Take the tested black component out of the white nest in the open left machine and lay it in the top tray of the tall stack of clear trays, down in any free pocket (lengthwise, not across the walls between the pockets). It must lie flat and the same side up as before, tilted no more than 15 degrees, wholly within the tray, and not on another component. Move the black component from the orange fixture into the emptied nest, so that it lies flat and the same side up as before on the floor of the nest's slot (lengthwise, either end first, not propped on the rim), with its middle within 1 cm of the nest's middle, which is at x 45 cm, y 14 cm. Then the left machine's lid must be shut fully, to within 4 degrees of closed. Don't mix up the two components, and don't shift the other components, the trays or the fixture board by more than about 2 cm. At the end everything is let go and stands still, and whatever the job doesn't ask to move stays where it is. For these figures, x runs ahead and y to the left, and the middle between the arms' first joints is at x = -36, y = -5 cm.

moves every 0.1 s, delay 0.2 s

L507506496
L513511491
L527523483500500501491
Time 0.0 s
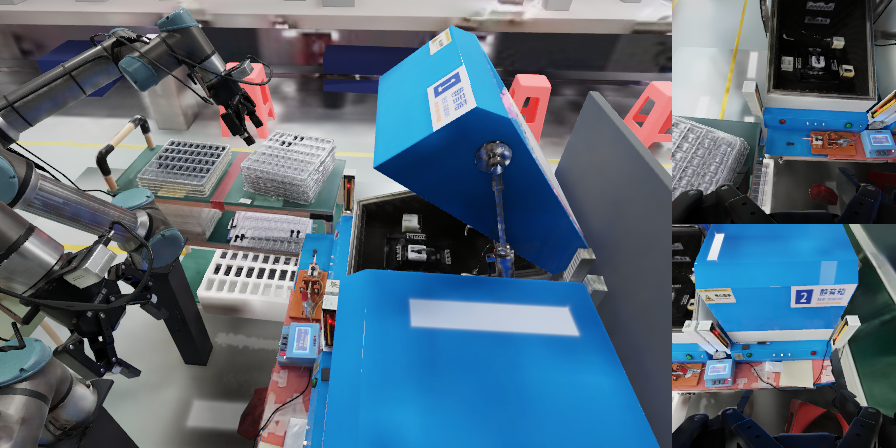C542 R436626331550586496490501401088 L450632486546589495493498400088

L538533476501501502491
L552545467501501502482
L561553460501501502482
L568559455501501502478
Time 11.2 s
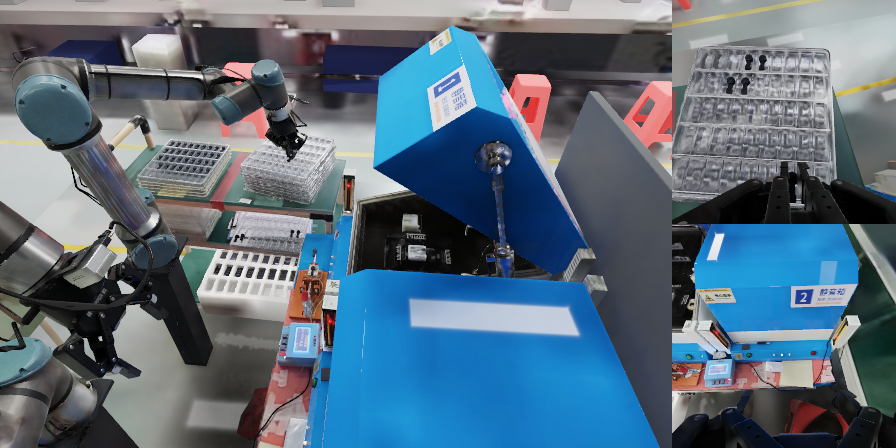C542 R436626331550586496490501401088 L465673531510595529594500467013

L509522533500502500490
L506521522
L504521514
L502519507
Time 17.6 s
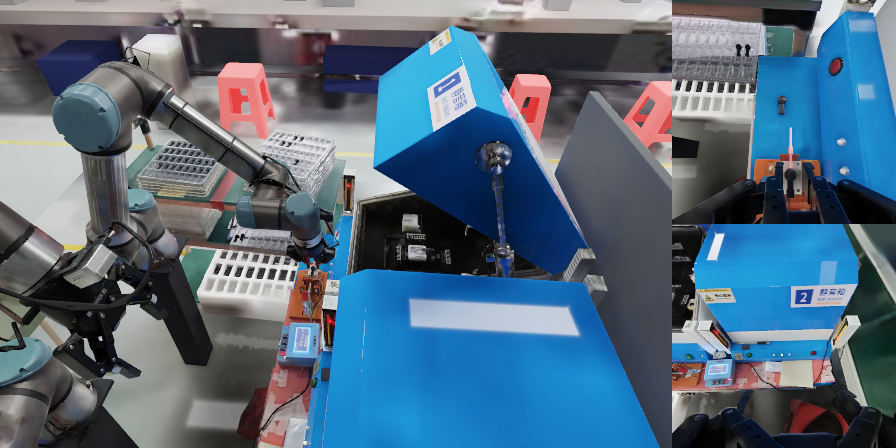C542 R436626331550586496490501401088 L483719454503595530600500491023

L499502501
L499501501
L499501501
L499501501
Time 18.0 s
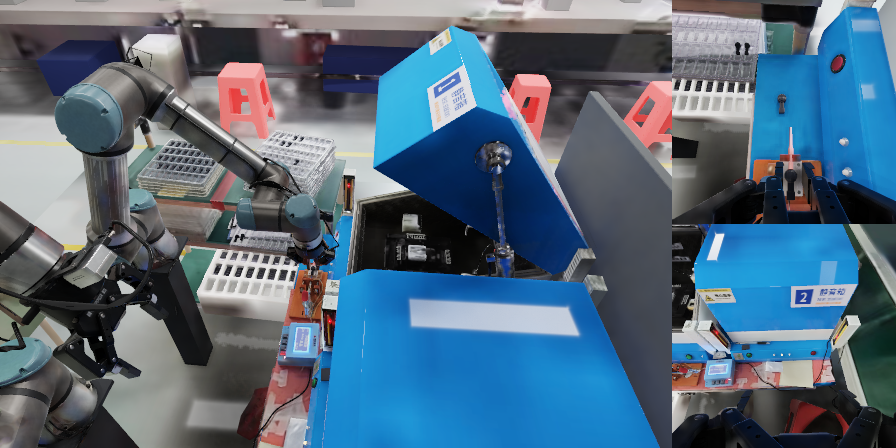C542 R436626331550586496490501401088 L483720455503595530600500491023

L499501501
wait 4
L500500500500501500477
L500500500500501500477
L500500500500500500477
hold
L500499500500500500486
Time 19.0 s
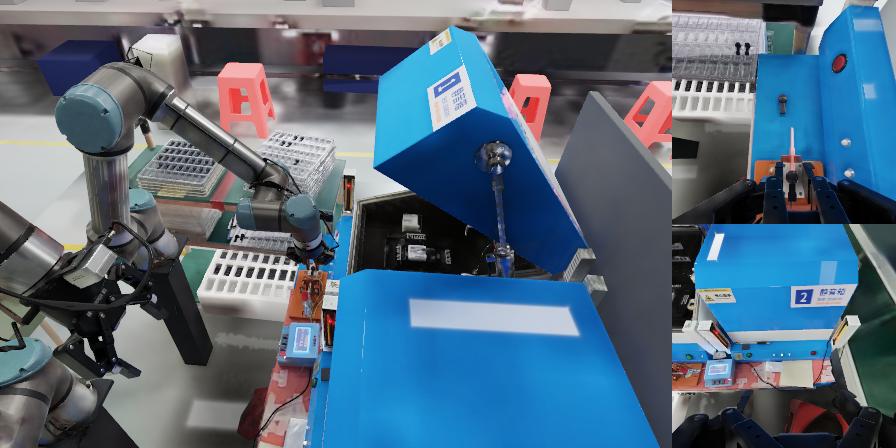C542 R436626331550586496490501401088 L483721455503595530600500490014

L500499500500500500487
L500499500500500500487
L500499500500500500487
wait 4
L501496500
L501492500
L501484500
L500477500
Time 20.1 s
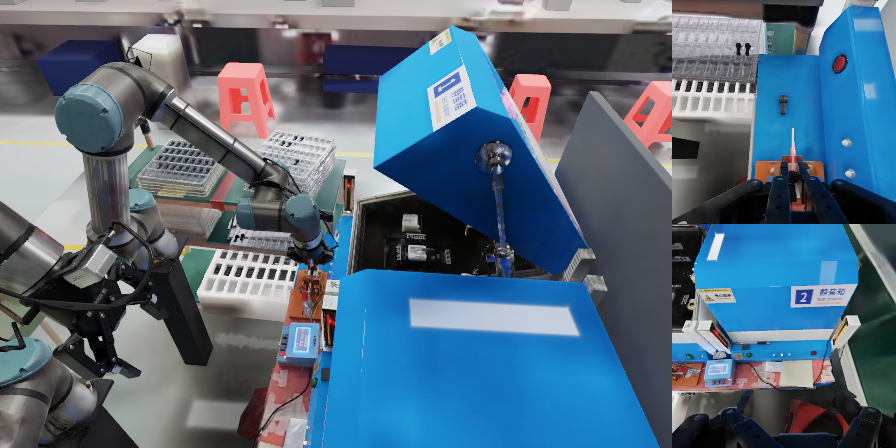C542 R436626331550586496490501401088 L483720455503595530600500490013

L500480500
L500485500
L500491500
L500495500
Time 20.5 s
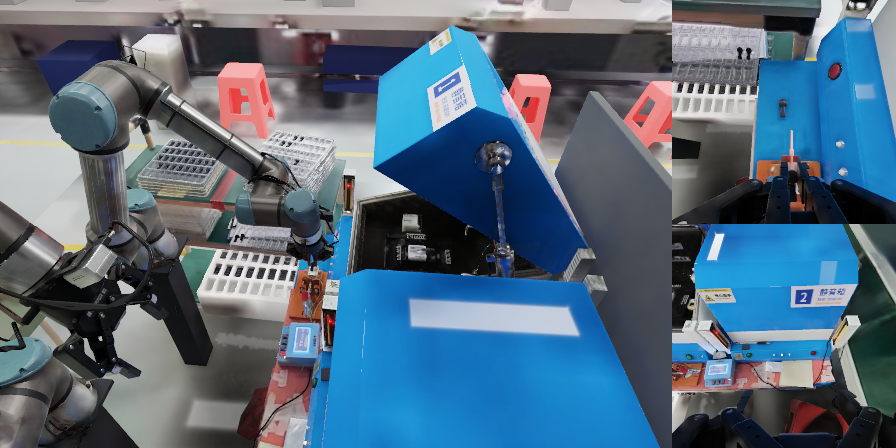C542 R436626331550586496490501401088 L483715455503595530600500490013

hold
hold
hold
L500502500
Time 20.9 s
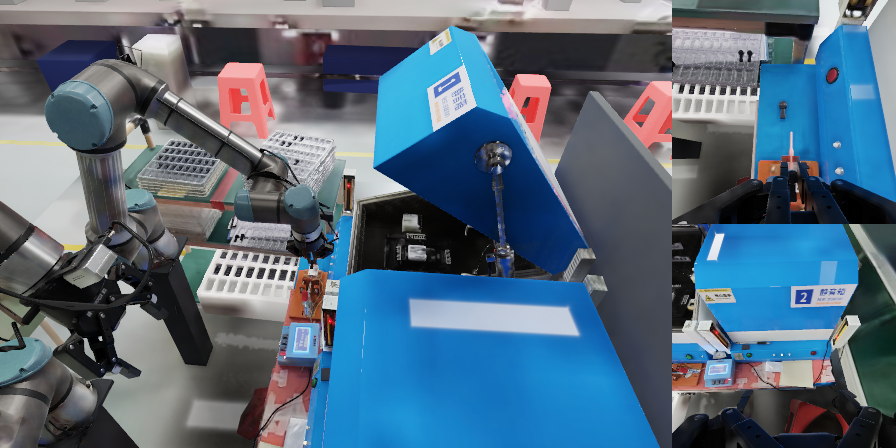C542 R436626331550586496490501401088 L483714455503595530600500490013

L500502500
L500502500
L500502500
L500502500
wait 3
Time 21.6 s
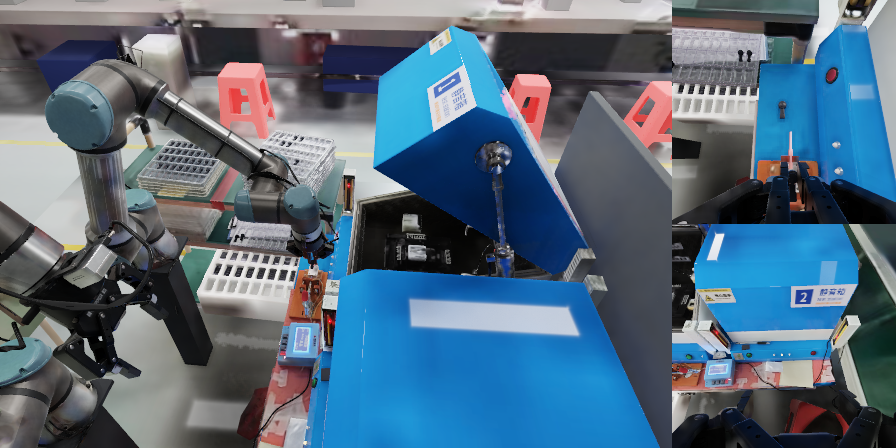C542 R436626331550586496490501401088 L483714455503595530600500490013

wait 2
L500492500500504500490
L501485500500509500490
L502469500500518500490
L503455499500526500490
L507444499500535500490
L510437498501541500490
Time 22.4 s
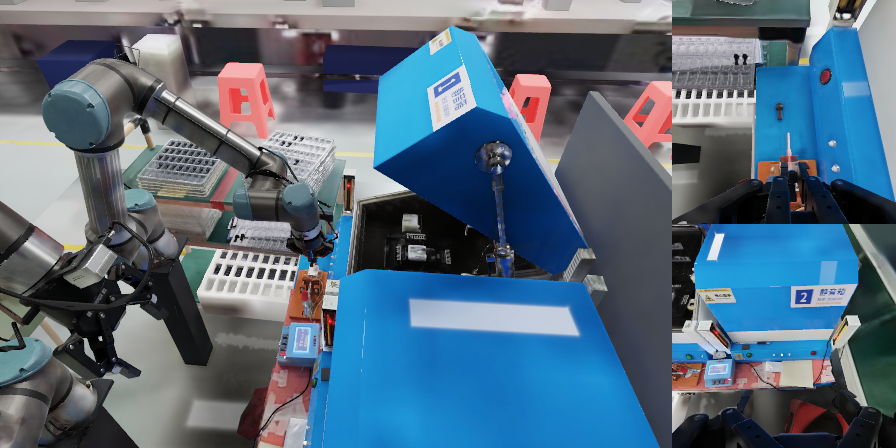C542 R436626331550586496490501401088 L483710455505595530598500481013

L517439497501545499490
L523443496501548499490
L530451494501549498490
L536458493501550498490
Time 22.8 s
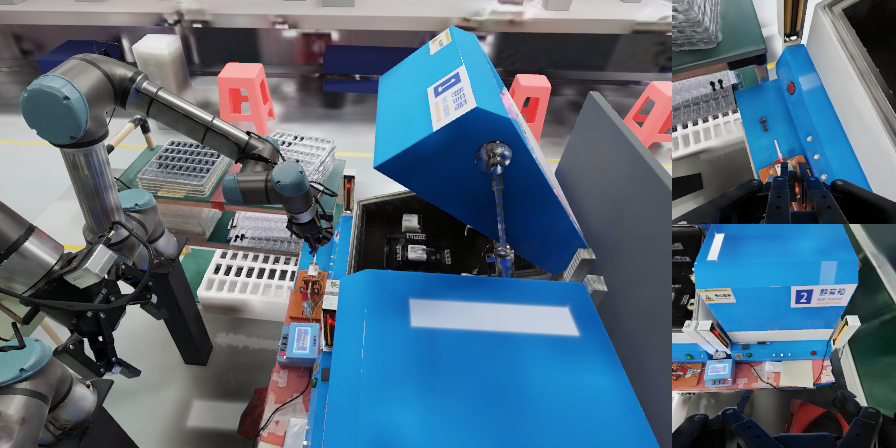C542 R436626331550586496490501401088 L486696454515595527586501449013

L541466492501550498490
L545471492501550498490
L550476491501550498490
L555480491501550498490
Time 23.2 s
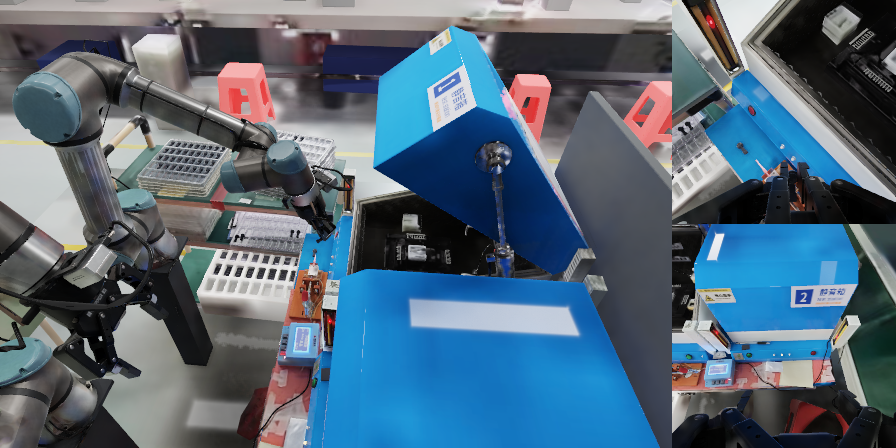C542 R436626331550586496490501401088 L495686452526595518557500418013

L567487489501549498490
L578492489500548499490
L590501488500540500490
L599510488500532500490
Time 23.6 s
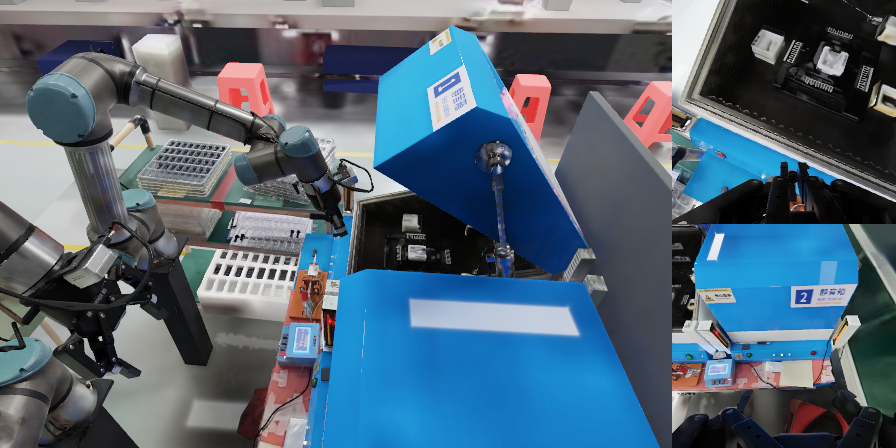C542 R436626331550586496490501401088 L509682450532594507519500402013

L603516489500522501490
L605520489500514501490
L597521490500508502490
L588520491500504502490
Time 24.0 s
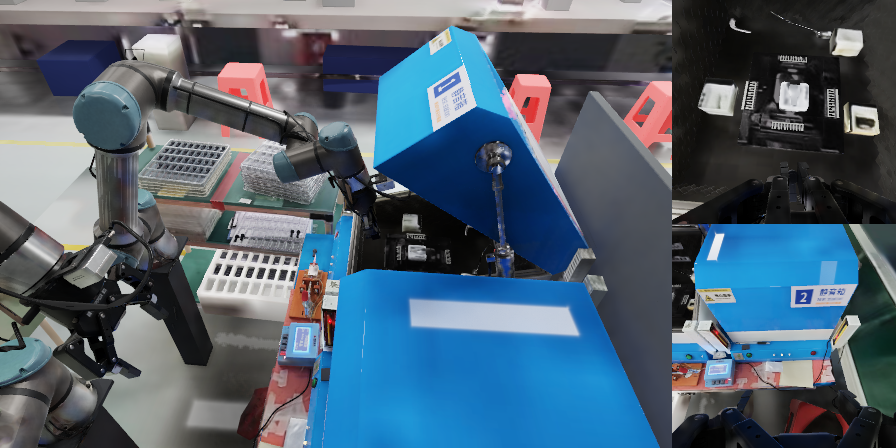C542 R436626331550586496490501401088 L533684447532595498494500400013

L569516492
L552512493
L533508495
L520505496
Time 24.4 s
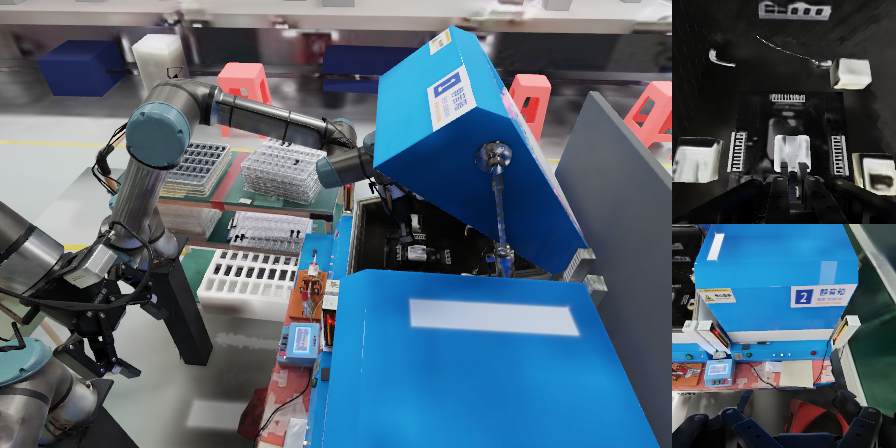C542 R436626331550586496490501401088 L553689446531595497491500400013

L510503497
L505501498
L502500498
hold
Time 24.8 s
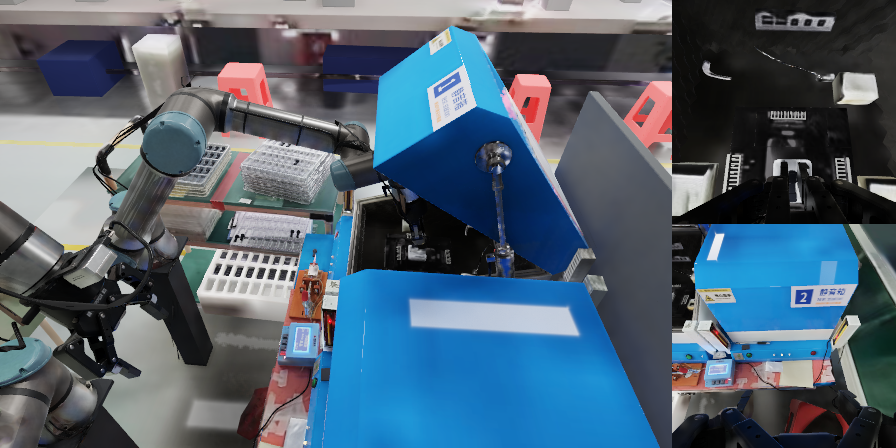C542 R436626331550586496490501401088 L557690445531595497491500400013

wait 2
L500503498
L500506498
L500509498
L500511499
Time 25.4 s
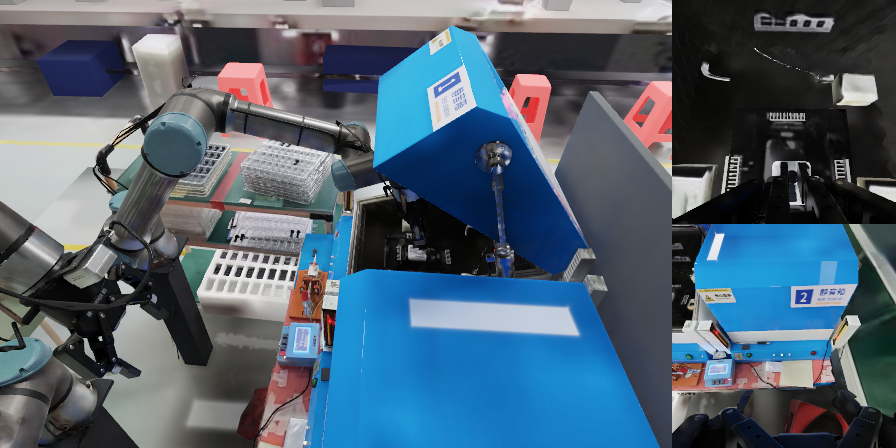C542 R436626331550586496490501401088 L558690445531595497490500400013

L500513500
L500513500
L500510500
L500507500
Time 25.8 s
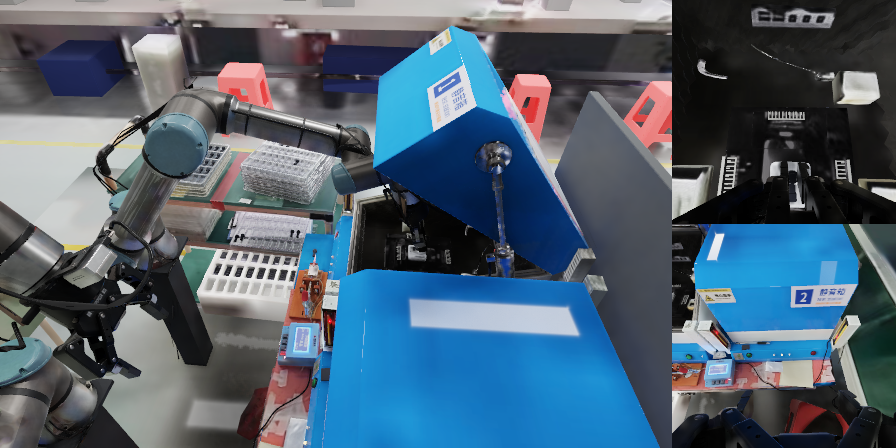C542 R436626331550586496490501401088 L558692444531595497490500400013

L499504500
L499502500
hold
hold
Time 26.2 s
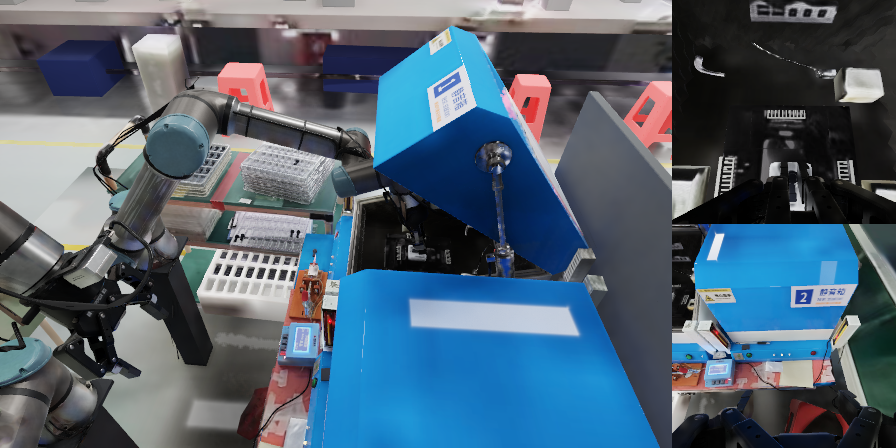C542 R436626331550586496490501401088 L558694444531595497490500400013

hold
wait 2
L500500501500500500514
L500500501500500500510
L500500501500500500510
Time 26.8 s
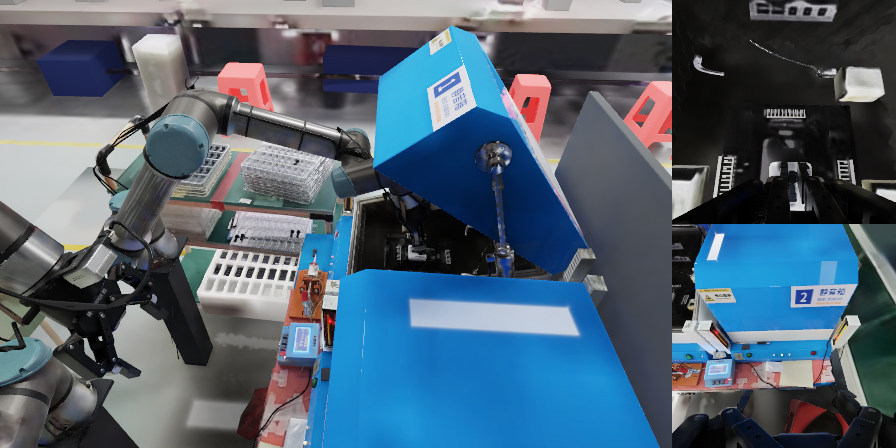C542 R436626331550586496490501401088 L558694444531595497490500400013

L500500501500500500510
L500500501500500500509
hold
hold
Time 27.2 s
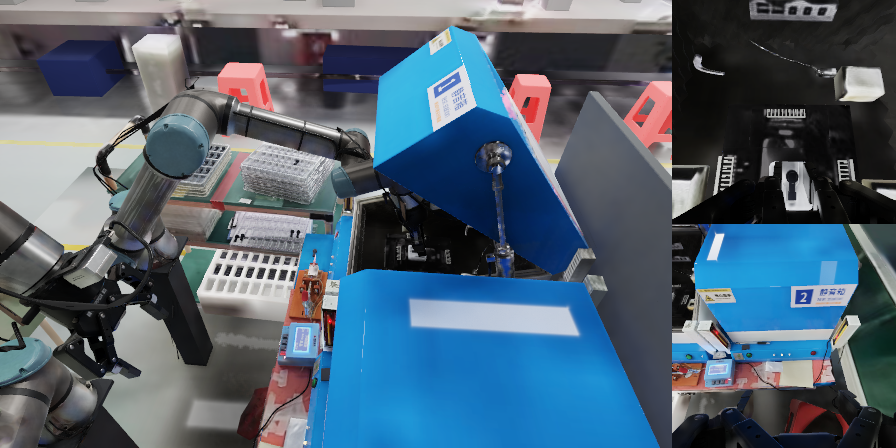C542 R436626331550586496490501401088 L558694444531595497490500400023

hold
L500496500
L500493500
L491484500500500499500
L482475501500500497500
L462465503499500489500
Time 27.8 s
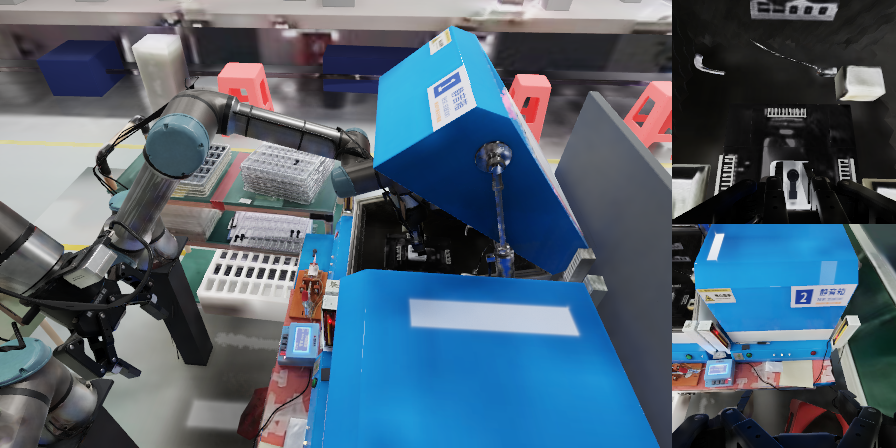C542 R436626331550586496490501401088 L557694445530595497490500400023

L446459505498500482500
L432449506497500476500
L423442507497500471500
L423431507497500470500
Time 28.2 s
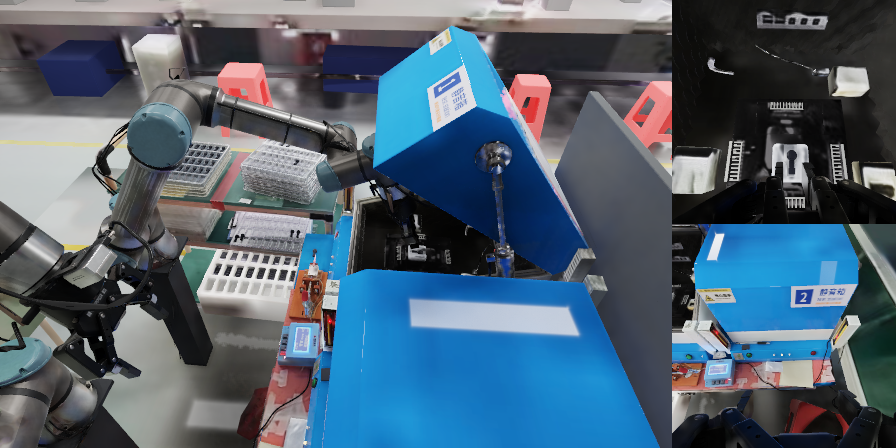C542 R436626331550586496490501401088 L548685446540592496491500400023

L425422506497500470500
L434412505497500472492
L442405504498500475492
L450400504498500477487
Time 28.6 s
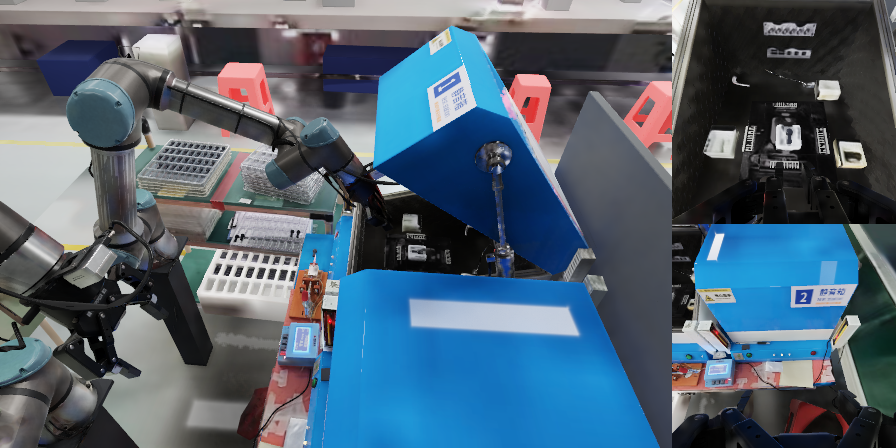C542 R436626331550586496490501401088 L530668448561579494491500400023

L455397504498500478487
L459395504498500479486
L461394503498500479490
L467392503498500480488
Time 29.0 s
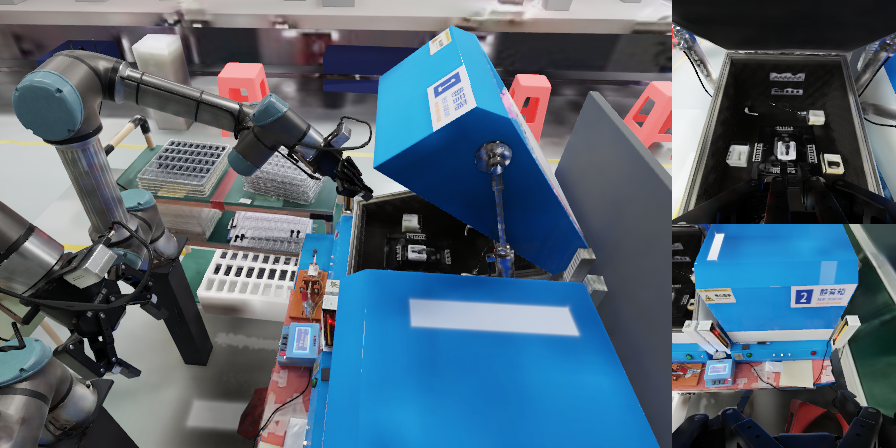C542 R436626331550586496490501401088 L518644449575566493491500400013

L472390502498501480490
L482388501498501481493
L491386500498501482495
L506388498498500485500
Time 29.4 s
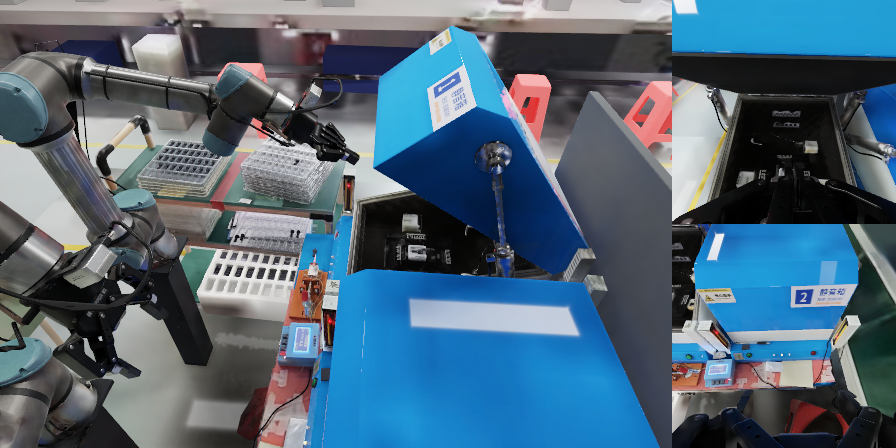C542 R436626331550586496490501401088 L511618450585552492491500400003

L518389497498500487500
L535395495499500489500
L549402494499500491500
L566414492499500493500
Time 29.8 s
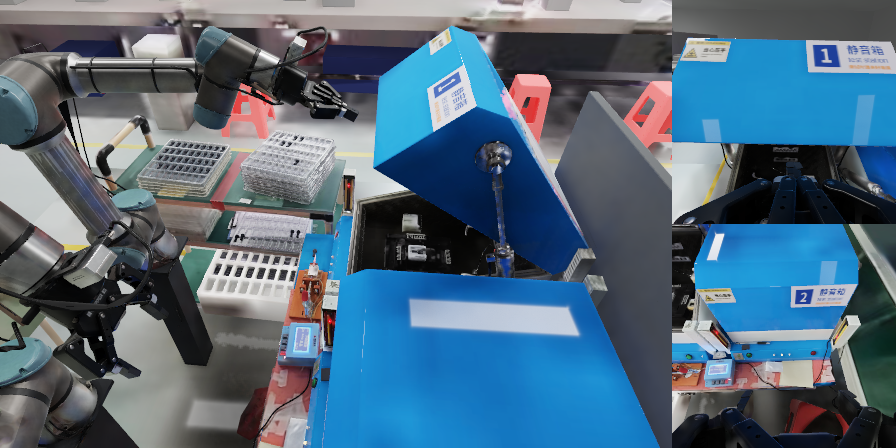C542 R436626331550586496490501401088 L513591450591541492491500400000

L578425491499500495500
L588435490499500496500
L593442489
L597450489
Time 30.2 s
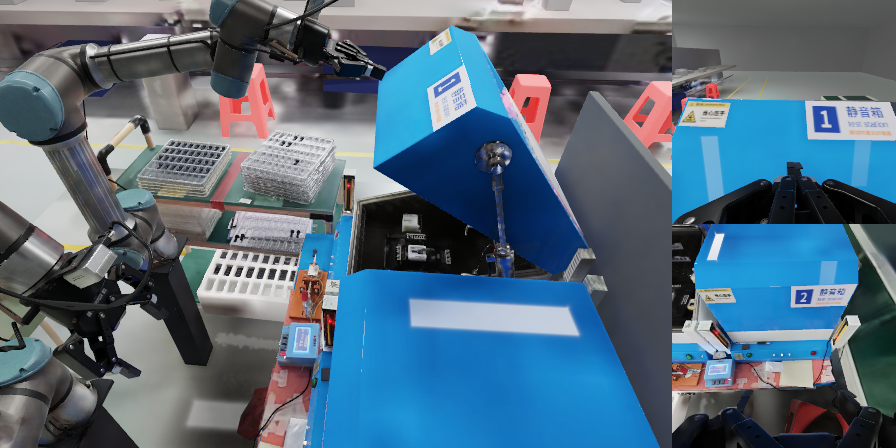C542 R436626331550586496490501401088 L529571448593536491491500400000

L599456489
L590478490
L581497490
L561511492
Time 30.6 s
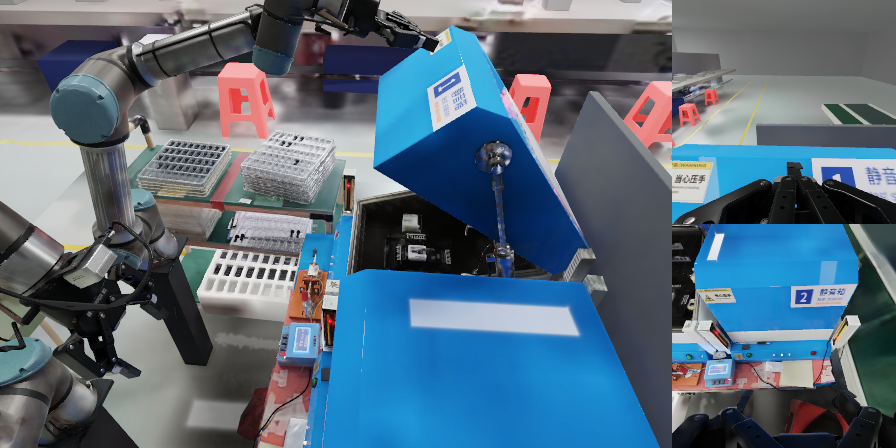C542 R436626331550586496490501401088 L553558446593535491491500400000

L544517494
L527515495
L516510497
L508505498
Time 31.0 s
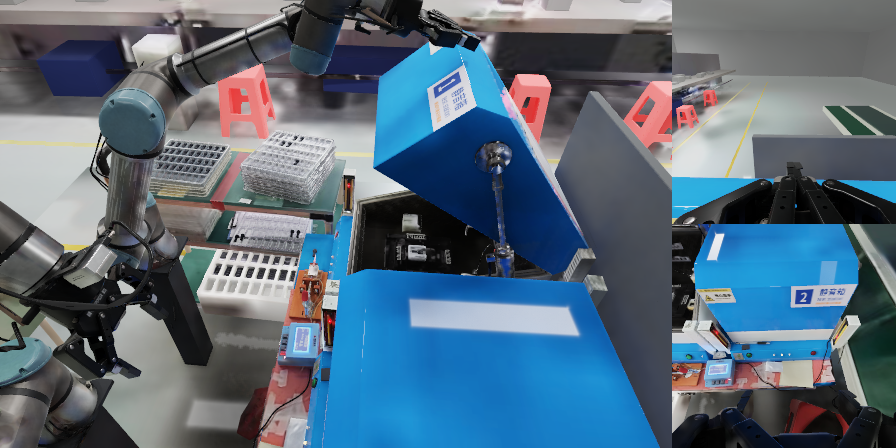C542 R436626331550586496490501401088 L567561444593535491491500400000

L504502498
L502501498
L501500498
hold
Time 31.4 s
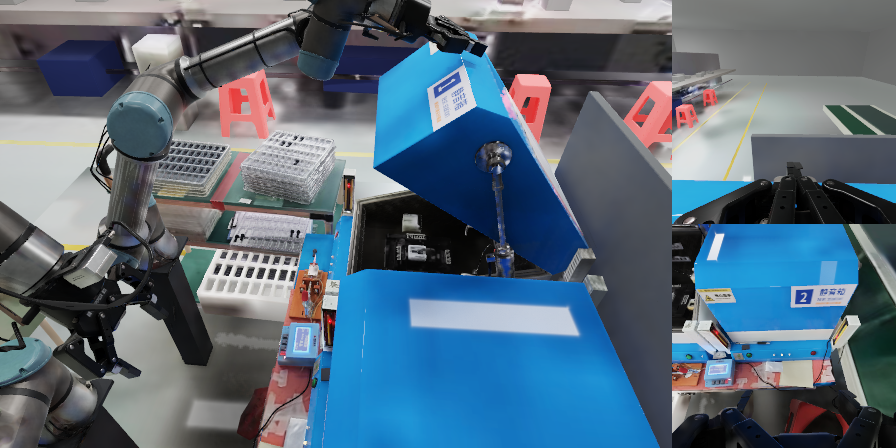C542 R436626331550586496490501401088 L568562444593535491491500400000

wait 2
L496503499
L491505500
L485509501
L481510502
L472516503501500502500
L464522504501500504500
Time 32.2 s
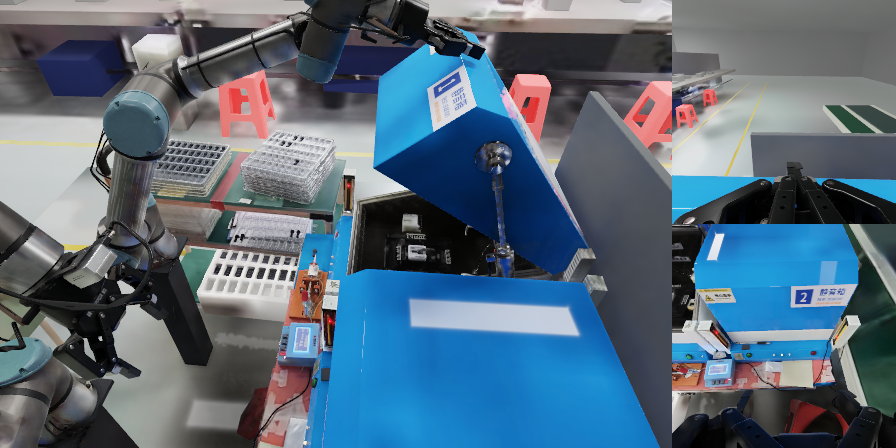C542 R436626331550586496490501401088 L566564444593535491491500400000

L454531506501500507500
L500500500500500500500
L500500500
L509495499
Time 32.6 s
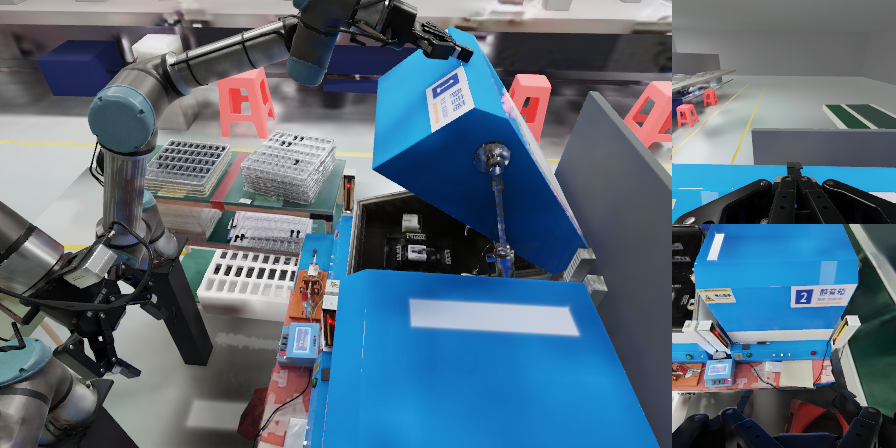C542 R436626331550586496490501401088 L560566444593536491491500400000

L508494499
L504495499
L502498500
hold
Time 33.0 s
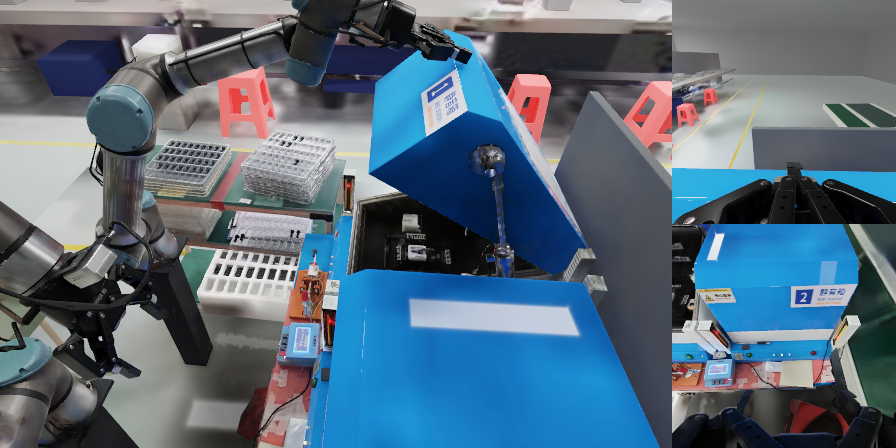C542 R436626331550586496490501401088 L562565444593535491491500400000

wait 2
L498502501
L496504501
L494506502500500502500
L491506502
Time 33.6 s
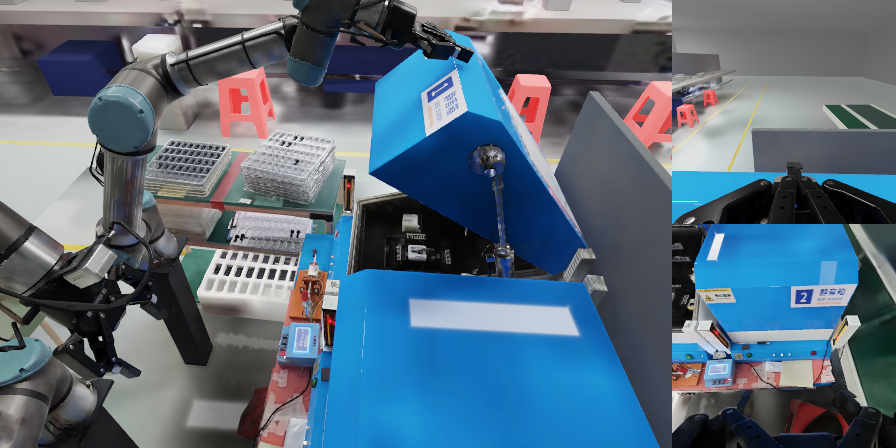C542 R436626331550586496490501401088 L563565444593535491491500400000

L489507503
L488508503500500502500
L485510502500500503500
L483514502500500504500
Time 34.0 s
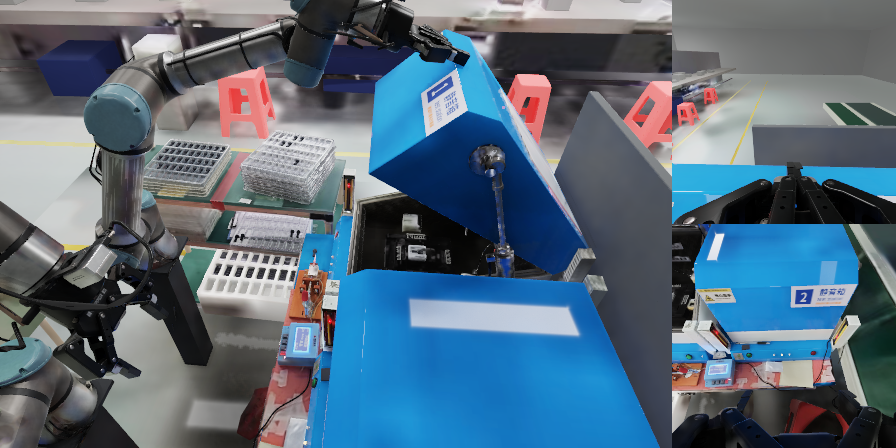C542 R436626331550586496490501401088 L561566445593535492491500400000

L480520502501501505500
L476523503501501505500
L472527503501501506500
L469531503501500507500
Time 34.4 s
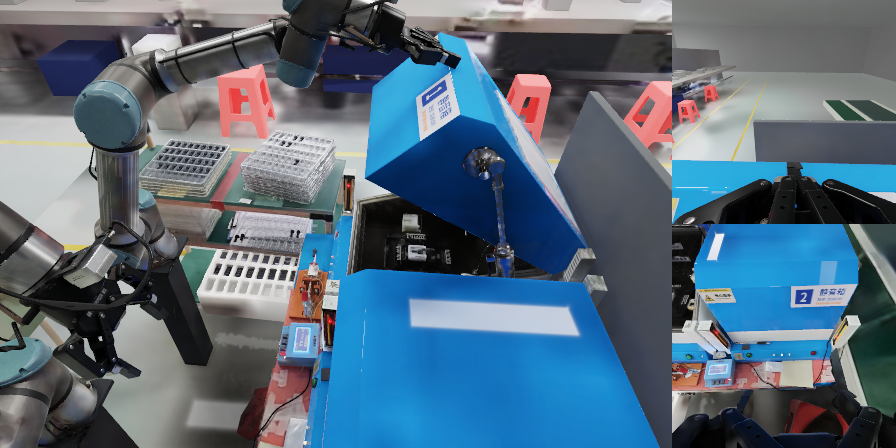C542 R436626331550586496490501401088 L556569445592538492491500400000

L466536503500500508500
L463540504500500508500
L460546504500500509500
L458550504501500509500
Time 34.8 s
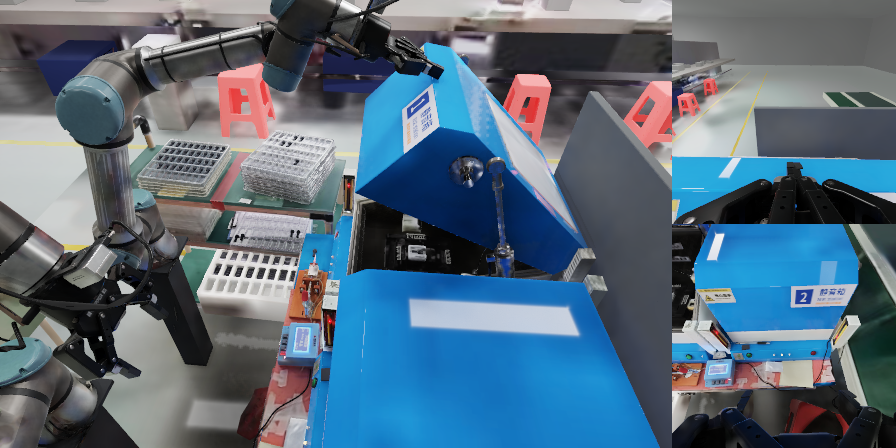C542 R436626331550586496490501401088 L549575446590542492491500400000

L457557504501500510500
L456561504501500511500
L456566505501500511500
L456569505501500512500
